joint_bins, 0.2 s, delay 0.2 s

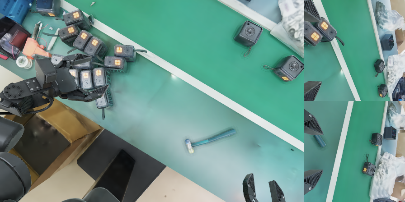R joints 30 -18 -31 -150 -4 60 47, 368 -316 213, 73 33 -60, 44 -90 4, 71. L joints 56 7 46 -161 24 49 -35, 263 329 221, 78 -22 -59, -26 -97 2, 108. Camera 296 127 749, 1 2 -100, 69 -72 -1

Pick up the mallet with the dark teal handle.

133 107 132 143 124 102 135 118 128 128 128 128 128 128 128 255
